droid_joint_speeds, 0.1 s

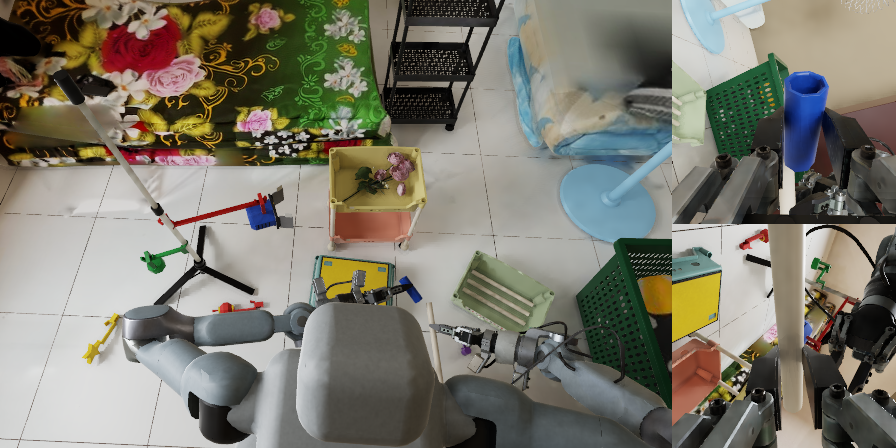R joints -36 -24 -50 122 -77 10 49, 227 -225 446, 31 85 -42, -27 50 82, 15. L joints 28 -41 53 -125 -114 -12 2, 317 -150 487, 38 -92 -4, -24 -14 96, 24. Camera -48 40 1535, 45 1 -89, 6 -100 2

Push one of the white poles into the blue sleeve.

[0.01, 0.04, 0.05, -0.01, -0.10, 0.00, 0.07, 1.00, 0.00, 0.00, 0.00, 0.00, 0.00, 0.00, 0.00, 1.00]
